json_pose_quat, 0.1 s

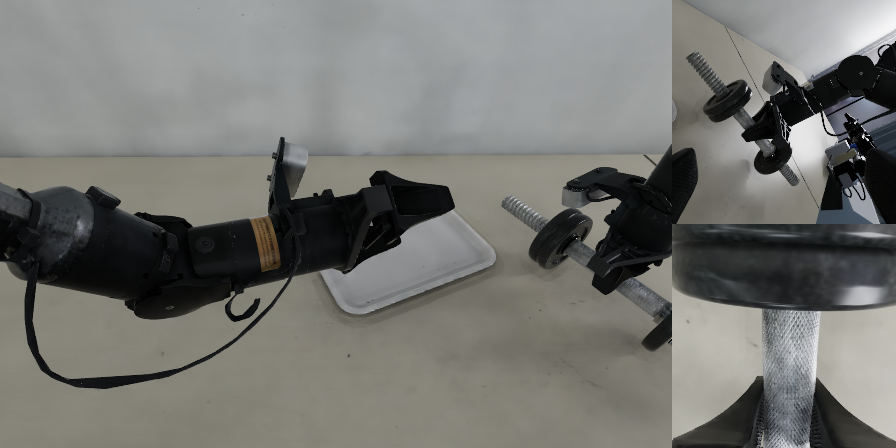R 350 -360 53, 2 2 -100, 52 -85 -1, 24. L 300 -75 198, 38 -92 -11, -46 -29 84, 99. Camera 13 -10 446, 75 2 -66, 1 -100 -2
{"right": {"position": [0.350, -0.360, 0.053], "rotation": [0.010, -0.962, -0.271, -0.011], "gripper": 0.024}, "left": {"position": [0.300, -0.075, 0.198], "rotation": [0.591, 0.743, -0.066, 0.306], "gripper": 0.099}}

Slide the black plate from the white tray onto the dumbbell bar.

{"right": {"position": [0.350, -0.371, 0.043], "rotation": [-0.015, -0.962, -0.271, 0.002], "gripper": 0.000}, "left": {"gripper": 0.100}}
